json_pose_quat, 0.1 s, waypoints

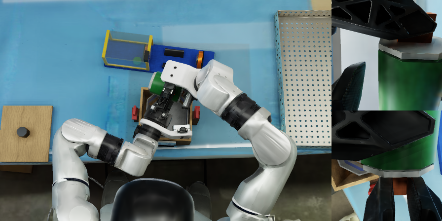R 321 -46 150, 6 26 -96, 97 -25 -1, 12. L 329 -10 156, 94 -33 0, 1 3 -100, 67. Camera 81 -17 955, 24 2 -97, 10 -99 0
{"right": {"position": [0.321, -0.046, 0.150], "rotation": [0.087, -0.785, -0.605, -0.103], "gripper": 0.012}, "left": {"position": [0.329, -0.010, 0.156], "rotation": [0.418, -0.401, 0.582, -0.571], "gripper": 0.067}}

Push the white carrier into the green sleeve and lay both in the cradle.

{"right": {"rotation": [0.085, -0.789, -0.600, -0.098], "gripper": 0.000}, "left": {"position": [0.316, -0.002, 0.153], "rotation": [0.416, -0.402, 0.586, -0.568], "gripper": 0.068}}
